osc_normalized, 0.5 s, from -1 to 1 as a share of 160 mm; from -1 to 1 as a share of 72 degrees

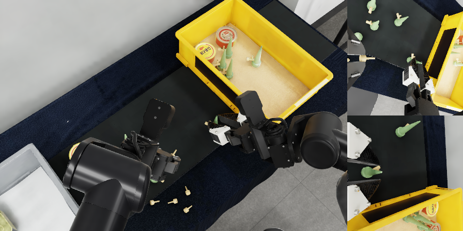R 486 -193 64, 66 -8 -75, -12 -99 -1, 31. L 435 24 237, 10 -49 -87, -92 -38 10, 12. Camera 172 233 1117, 35 -29 -89, -64 -77 0

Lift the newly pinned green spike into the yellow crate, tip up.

[0.006, 0.002, 0.003, -0.002, -0.001, -0.002, 1.00, 0.000, 0.000, 0.000, 0.000, 0.000, 0.000, 1.00]
